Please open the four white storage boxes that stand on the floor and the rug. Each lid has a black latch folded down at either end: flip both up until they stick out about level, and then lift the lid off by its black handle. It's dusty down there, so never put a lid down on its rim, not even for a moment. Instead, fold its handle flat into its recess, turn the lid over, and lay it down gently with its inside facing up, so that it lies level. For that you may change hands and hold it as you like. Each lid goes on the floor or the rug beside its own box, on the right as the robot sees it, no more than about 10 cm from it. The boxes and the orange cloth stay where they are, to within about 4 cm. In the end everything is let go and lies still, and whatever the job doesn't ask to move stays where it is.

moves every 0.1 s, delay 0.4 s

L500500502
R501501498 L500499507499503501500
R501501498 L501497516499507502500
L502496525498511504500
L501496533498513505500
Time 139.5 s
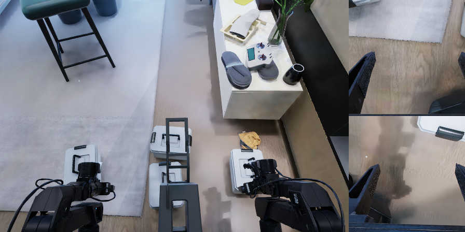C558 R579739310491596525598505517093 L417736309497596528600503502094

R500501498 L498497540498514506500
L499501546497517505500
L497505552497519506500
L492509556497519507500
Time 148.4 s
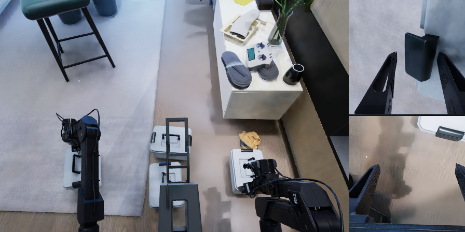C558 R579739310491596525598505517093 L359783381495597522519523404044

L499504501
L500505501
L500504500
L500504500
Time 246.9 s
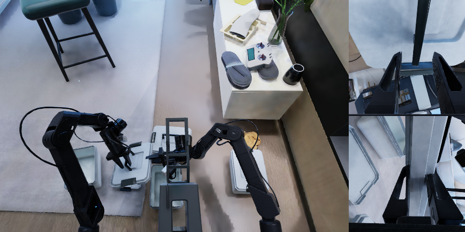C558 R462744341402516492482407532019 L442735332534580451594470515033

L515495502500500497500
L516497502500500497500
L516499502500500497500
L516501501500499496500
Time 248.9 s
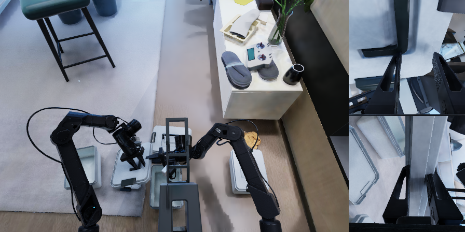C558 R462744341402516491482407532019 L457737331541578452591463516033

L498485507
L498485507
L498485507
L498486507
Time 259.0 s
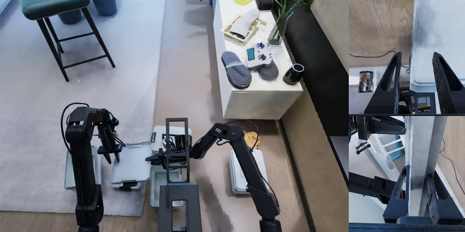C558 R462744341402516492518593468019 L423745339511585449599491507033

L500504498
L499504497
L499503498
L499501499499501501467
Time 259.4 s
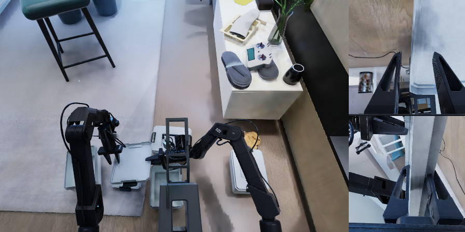C558 R462744341402516492518593468019 L424746339511585449599491507033

L500501500499501501467
L500501499500500501481
hold
hold
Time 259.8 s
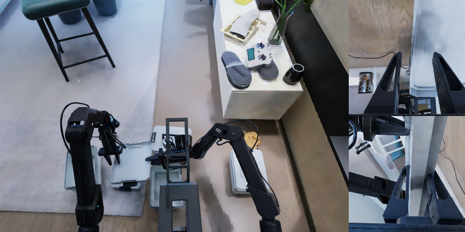C558 R462744341402516492518593468019 L424747338511585449599491507019

hold
hold
hold
hold
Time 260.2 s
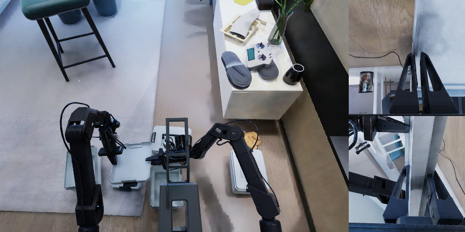C558 R462744341402516491518593468019 L424747338511585449599492507004

hold
R500499500500500500540
R500499500500500500540
R500500500500500500540
R501502500500500500540
R501503500500501500532
R501502500500501499518
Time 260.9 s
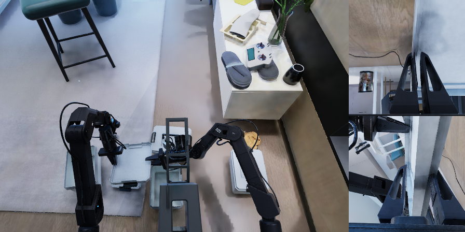C558 R462743341402515491518593468046 L423747338509585449600493507004

R501502499500500499505
hold
hold
hold
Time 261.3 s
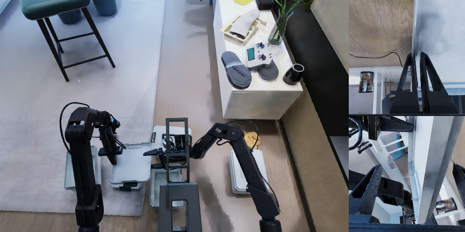C558 R461743342401515493516594469091 L423747338509586449600493507004

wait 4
R508500507
R530499523
R556496539
R572489550
R570484542
R549487523
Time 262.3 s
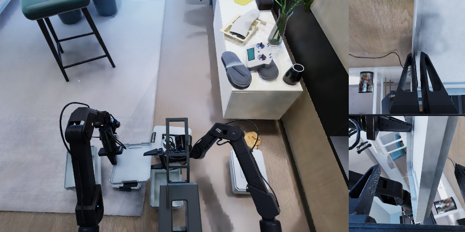C558 R465744342402515489518593467092 L423747338510586449600493507004

R522494509
R505500499
R500501497
hold
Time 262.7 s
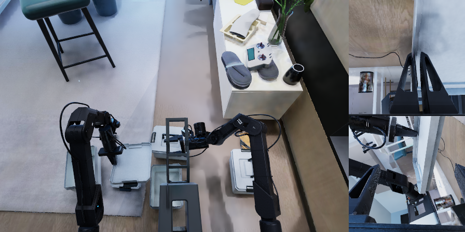C558 R490738360401515494516594469092 L423747338510585449600493507004

hold
hold
hold
L500502503500502499497
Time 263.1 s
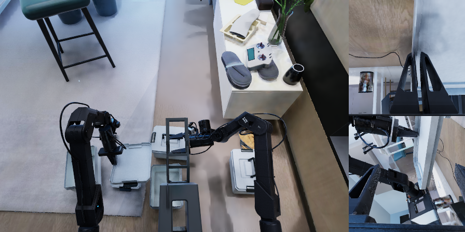C558 R491738360401516493517593469092 L423747338510585449600493507004

L502507509501507498497
L506515518504513498497
L512522527506519496497
L520526534508523494497
L529528539510525494497
L538527540511526494497
L546524539512525494497
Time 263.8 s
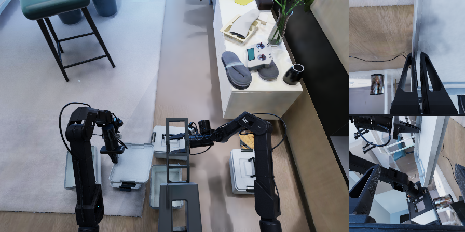C558 R491738359401516493517593469092 L425752344503587451599490489004

L551518536513523494497
L552512531512520494497
L548506525511516495497
L539502519509512497497
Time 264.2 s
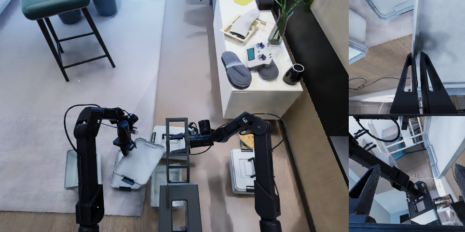C558 R491738359401515493517593469092 L436762359492593464587489452004

L526499511506506498497
L512499505503502499497
L503499503
L501499503
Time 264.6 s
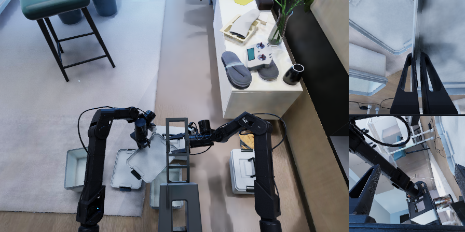C558 R491738359401516493517593469092 L453765369490597480572493431004

L501499502
L501499502
hold
hold
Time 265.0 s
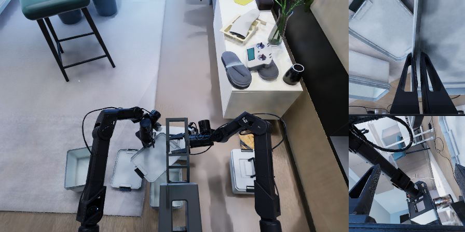C558 R491738359401516493517593469092 L456765369490598482570494429004

R500501499498500498500
R500503497491499494500
R502505495484498488500
R504505495480497482500
R508504494479498479500
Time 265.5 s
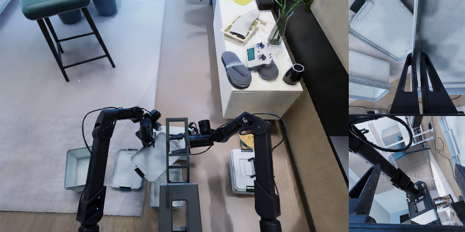C558 R491739359402517492518593468092 L456765370490598483570494429004

R512500495480499479500
R515498495483499481500
R514497497488499485500
R510497500494500490500
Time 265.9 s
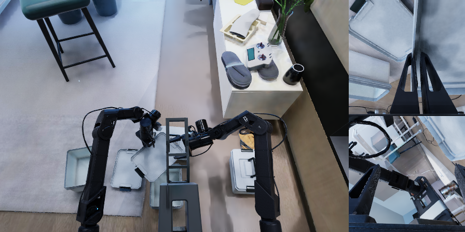C558 R493744354409537480542572445092 L456765370490598483570494429004

R505497502498501496500
R502498503
R501499502
R501499502
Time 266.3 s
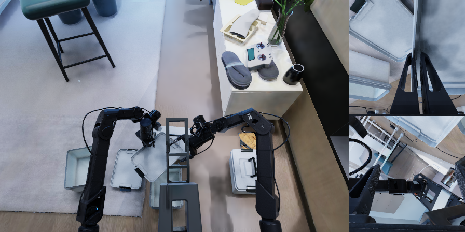C558 R498744351420553470557550435092 L456765370490598483570494429004

R501499502
R501499502
R501499502
hold
R500502500499500498500
R498507499495500492500
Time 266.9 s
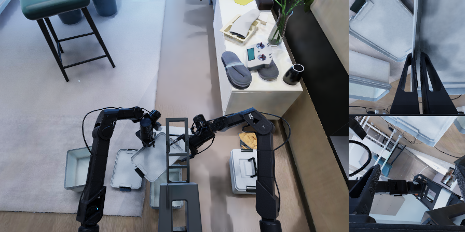C558 R498744352421553470557549434092 L456765370490598483570494429004

R496513498491499485500
R494517496490499480500
R494518495490499478500
R496515496492499478500
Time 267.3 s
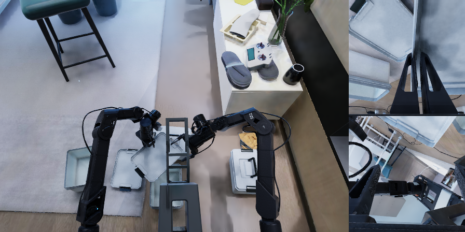C558 R499744353423557470559544432092 L456765370490598483570494429004

R497512497495499479500
R498508498497500484500
R497504498499500491500
R498502499500499496500
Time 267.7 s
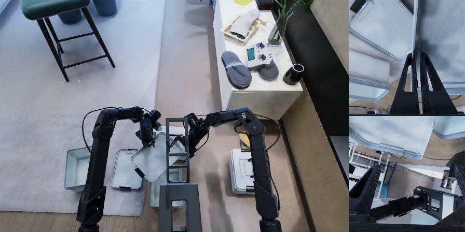C558 R499752352445574462568514428092 L456765370490598483570494429004

hold
hold
hold
hold
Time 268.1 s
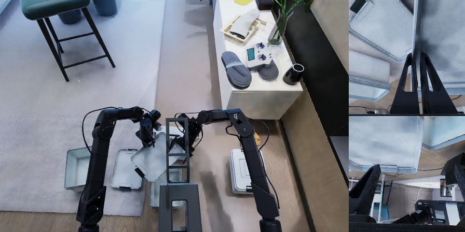C558 R499754351457581460569501428092 L456765370490598483570494429004

hold
hold
hold
hold
R498504499500500500460
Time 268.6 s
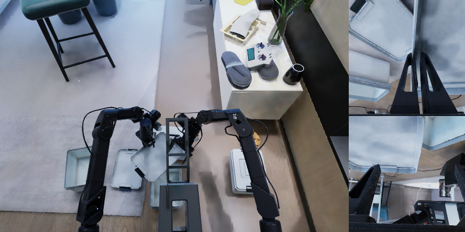C558 R499754351457581460570501428092 L456765370490598483570494429004

R497508497499500500460
R497509496499499500460
R497509497500499499472
R497509498500500499485
R497509498500500500495
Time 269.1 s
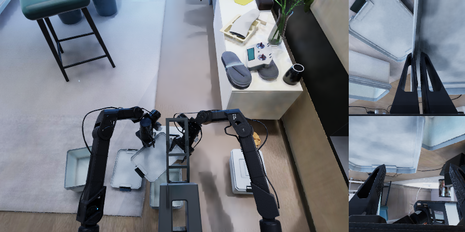C558 R498754350457581459570501428059 L456765370490598483570494429004

R498507499
R498506499
R498506498
R498506497
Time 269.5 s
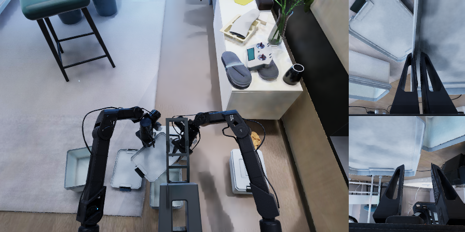C558 R497758349458581458570500429032 L456765370490598483570494429004

R498506498
R498506497
R498505497
R499504497
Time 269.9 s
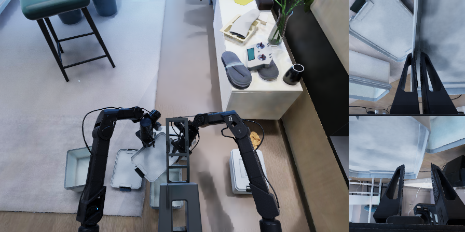C558 R496759349458581459570500428032 L456765370490598483570494429004

R499504497
R499505497
R499505497
R499504497
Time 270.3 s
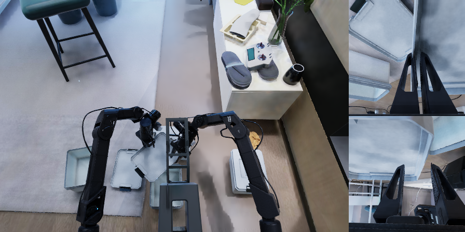C558 R495760348458581459570500428032 L456765370490598483570494429004

R499504498
R499504498
R499505498
R499505498
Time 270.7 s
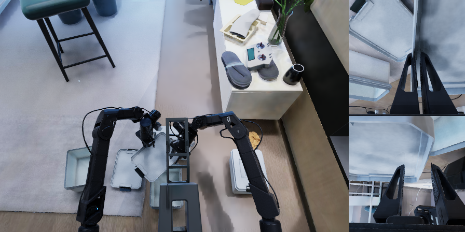C558 R495762348458581459570500428032 L456765370490598483570494429004

R499505497
R499504497
R500502498500499500468
R501502499500499500468
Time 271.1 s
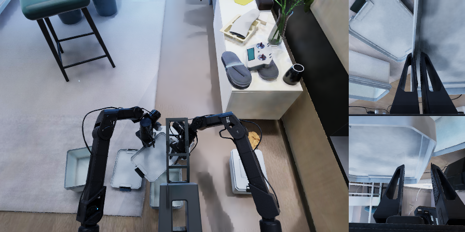C558 R494763347458581459570500428032 L456765370490598483570494429004

R501501499500500500482
hold
hold
hold
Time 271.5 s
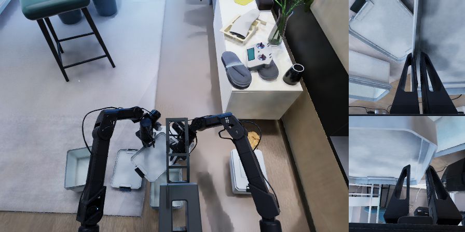C558 R494763347458581459570500429004 L456765370490598483570495429004

hold
hold
hold
hold
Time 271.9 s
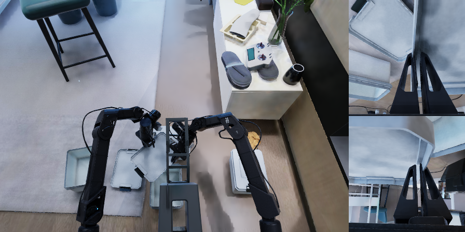C558 R494764347458581459570501429004 L456765370490598483570495429004

L500500500500500499529
L500501500500500499529
L499501501500500500520
R498498500 L500501500
R497498500
R498498500
hold
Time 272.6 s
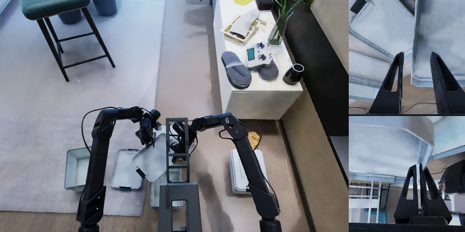C558 R495765347459582459570499429004 L456765370491598483570494429031

L500494501
L501489502
L502486503
L503485503
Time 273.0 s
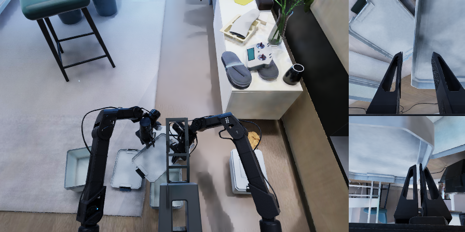C558 R494764347459581459570500429004 L456765370491598483571494429031

L503485503
L503486503
L503492502
L502497501
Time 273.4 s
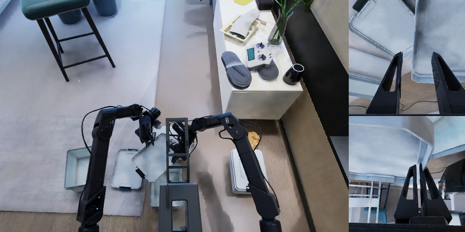C558 R494764347458581459570500429004 L456760371491598483571494429031

hold
hold
hold
R503501501500499500496
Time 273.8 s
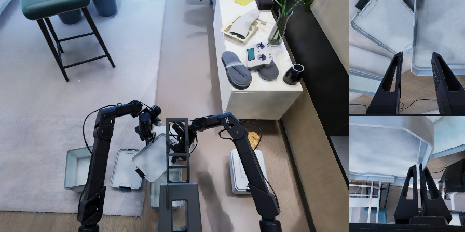C558 R494764347458581459570500429004 L457756372491598483570494429031

R514503502501496499496
R529507503503491499496
R543508505503488498496
R556507506503485497496
R564504504503483498496
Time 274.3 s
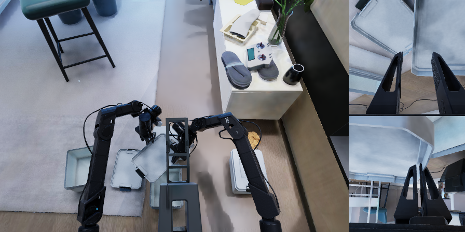C558 R495764346459581458572500431004 L457756372491598483570494429031

R570501500503481498496
R573496497502481498496
R572491493500481498496
R569486490499481498496
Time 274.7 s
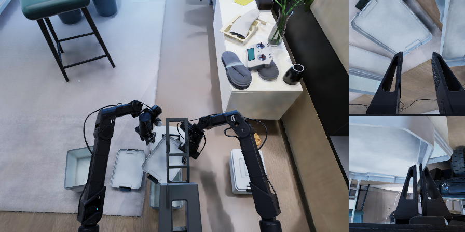C558 R514767348469583454586503449004 L457756372491598483570494429031

R564482487498481499496
R557480485497483499496
R548480484497486499496
R538482485497489499496
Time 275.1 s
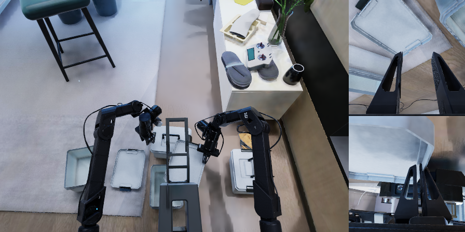C558 R541765346484585449597504476004 L457756372491598483570494429031

R529485488498492499496
R518490492498495499496
R509495496
R504498498
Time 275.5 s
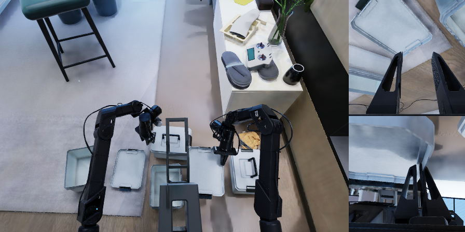C558 R559758341494583444600505497004 L457756372491598483570494429031

R503499499
R502499499
R502499499
R502499499
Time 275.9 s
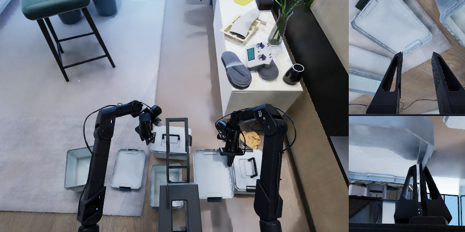C558 R563755339497582443600504501004 L457756372491598483570494429031

R502499499
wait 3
R498506501
R492521503
R485542505499500501496
R480563503
R481578500498500501496
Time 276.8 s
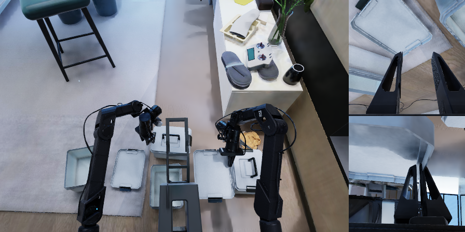C558 R564755339498582443600504502004 L457756372491598483570494429031

R485585494
R492586487498501500496
R497578483498501501496
R501562483
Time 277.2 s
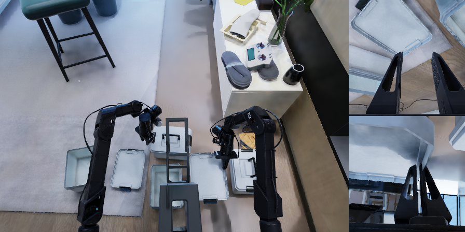C558 R557776340496581441600506502004 L457756372491598483570494429031

R502540488
R500517496
R499505502
R498502503
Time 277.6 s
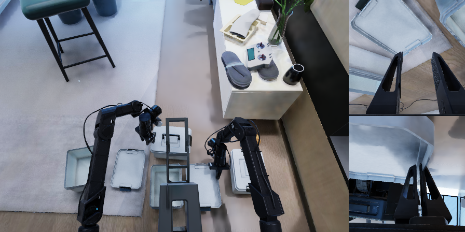C558 R555806333495579439600507502004 L457756372491598483570494429031

R498501502
R498501502
R498501502
R498501502
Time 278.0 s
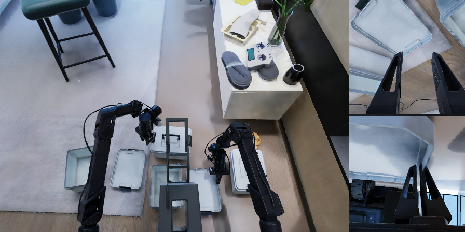C558 R556810332496579439600506502004 L457756372491598483570494429031

hold
hold
hold
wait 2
R500505500
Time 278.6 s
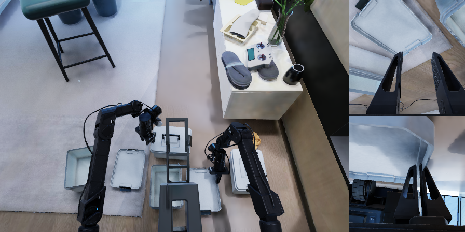C558 R556810333495579439600507502004 L457756372491598483570494429031

R501510500
R501512500
R502511498
R502508499
R502506499499501500496
R502505499
R503504498
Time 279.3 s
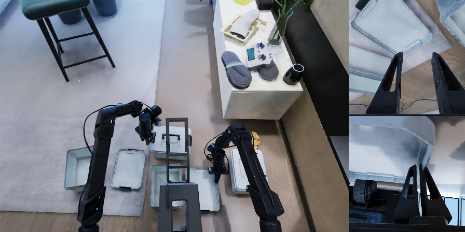C558 R555814333495580440600508502004 L457756372491598483570494429031

R503504498
R502504498
R502503499
R502503499
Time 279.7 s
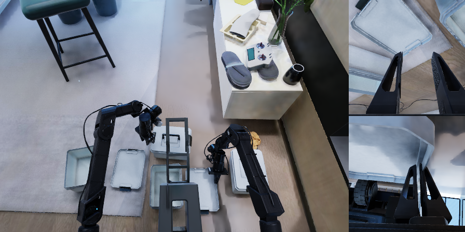C558 R555816334494580440600508500004 L457756372491598483570494429031

R503502498500500499521
R503502498500500499521
R503502499500500499515
R503502499
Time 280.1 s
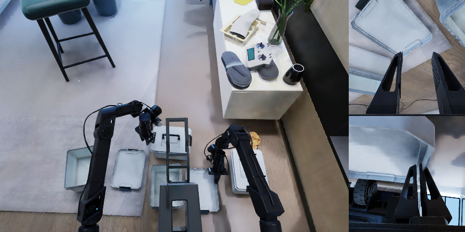C558 R555816333494579439600509501004 L457756372491598483570494429031

R502501499
hold
hold
R501495500
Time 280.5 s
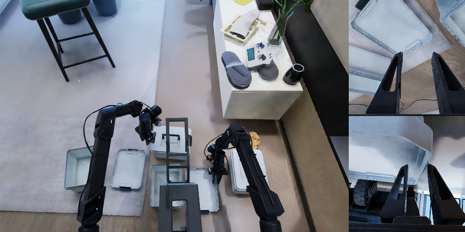C558 R555816333494579439600508500023 L457756372491598483570494429031

R500490500
R500486499
R499484502
R499484502
R498485501
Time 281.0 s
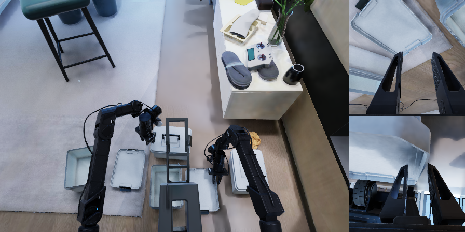C558 R556816332494579439600508501023 L457756372491598483570494429031

R499485501
R499485501
R499490501
R499495501
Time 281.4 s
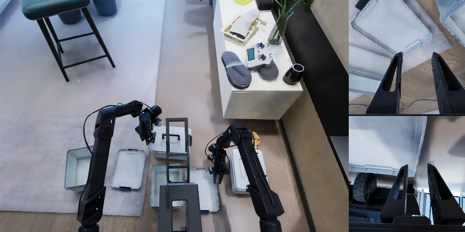C558 R556810333495579439600507501023 L457756372491598483570494429031

R499498499
hold
hold
R498499501
